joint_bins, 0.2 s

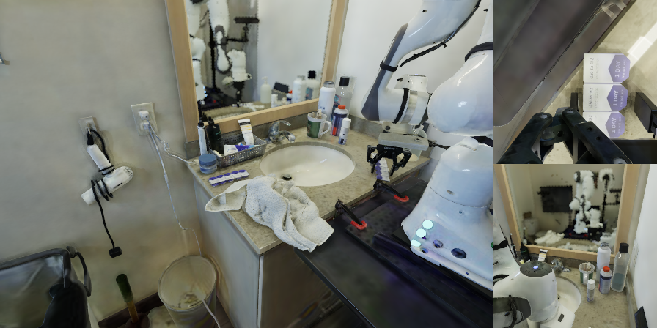R joints -29 12 -6 -163 22 175 -5, 260 -218 12, -1 1 -100, 80 60 0, 59. Camera -104 622 498, 72 -46 -51, -54 -84 0

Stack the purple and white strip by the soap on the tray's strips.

129 128 127 128 130 128 126 174
